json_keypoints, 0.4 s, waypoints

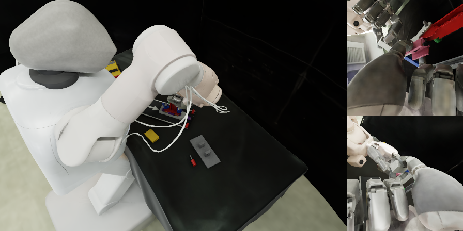R 371 -31 283, -28 96 -1, 6 3 100, 17, tips -42 -84 196, -41 -109 196, -22 -78 97, -3 -80 91, 16 -85 80. L 402 15 222, 57 -82 0, 82 57 2, 25, tips -43 80 195, -42 115 196, -25 78 97, -3 80 93, 15 86 83. Camera -18 -594 950, 36 49 -79, 80 -61 -1
{"right": {"points": [404.9, -146.0, 283.7, 370.3, -31.3, 264.1, 372.6, -30.3, 301.1], "thumb": [-41.8, -84.1, 196.5], "index": [-40.9, -109.1, 195.9], "middle": [-21.8, -78.3, 97.3], "ring": [-2.6, -79.6, 90.7], "little": [15.7, -85.5, 80.2]}, "left": {"points": [333.1, 113.1, 221.5, 420.4, 27.7, 222.5, 383.4, 1.9, 221.5], "thumb": [-42.7, 79.9, 194.7], "index": [-42.3, 115.1, 195.7], "middle": [-24.6, 78.4, 97.5], "ring": [-2.9, 80.1, 93.4], "little": [15.0, 85.5, 82.9]}}

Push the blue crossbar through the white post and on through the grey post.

{"right": {"points": [407.6, -144.0, 284.1, 373.7, -28.9, 273.2, 374.9, -28.4, 293.1], "thumb": [-42.0, -83.5, 196.7], "index": [-40.9, -109.0, 195.8]}, "left": {"points": [333.7, 113.8, 221.6, 415.4, 24.4, 222.4, 389.3, 6.2, 221.6], "thumb": [-43.0, 79.3, 194.9], "index": [-42.4, 115.4, 195.8], "middle": [-24.7, 78.4, 97.4]}}
